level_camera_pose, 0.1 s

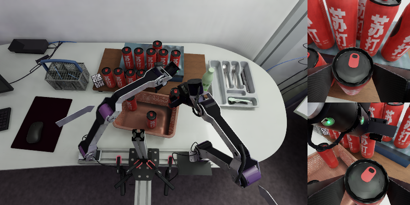R 108 706 427, -41 66 63, 84 0 55, 55. L 18 736 582, -11 65 75, 99 1 14, 55. Camera 940, 0 88 47, 100 0 0
R527676357459566563584500555055 L504684396489565575599501514055

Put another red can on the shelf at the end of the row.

R527676357459566563584500555014 L503687396489565575599500514013
